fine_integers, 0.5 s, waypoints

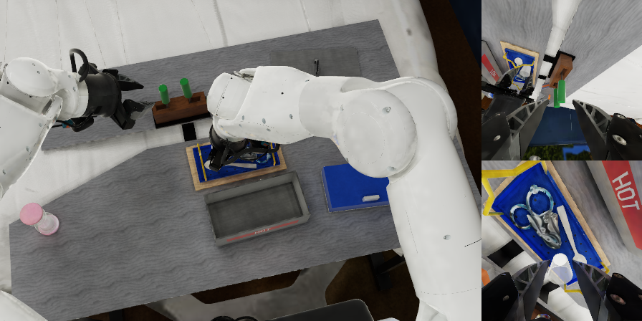R 477 21 173, 11 14 -98, -82 58 0, 44. L 562 147 313, 29 -65 -70, 92 40 0, 42. Camera 72 65 1143, 35 -8 -93, -22 -98 0
47702,2128,17284,-13688,26460,1173,4373,56202,14742,31311,13254,20281,-5464,4204

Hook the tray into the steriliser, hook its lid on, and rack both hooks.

47718,2043,22475,-13682,26496,1168,4391,56206,14735,31313,13256,20283,-5460,4214
